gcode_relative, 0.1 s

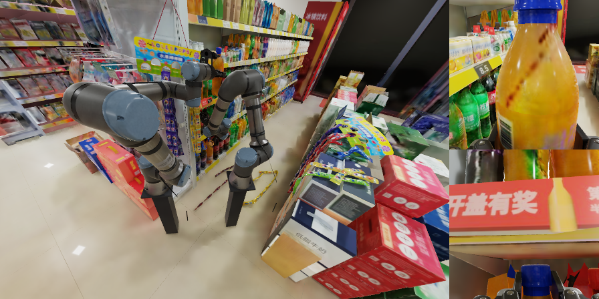R 559 29 798, 55 73 39, 80 -60 0, 32. L 390 -114 1139, 84 -50 -19, -51 -86 0, 69. Camera -576 3 1346, 75 -17 -63, -14 -99 9

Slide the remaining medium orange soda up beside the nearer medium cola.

T1 G91 G1 X0.0 Y0.0 Z0.0 A0.0 B0.0 C0.0 S0.0
T2 G91 G1 X0.0 Y0.0 Z0.0 A0.0 B0.0 C0.0 S29.1
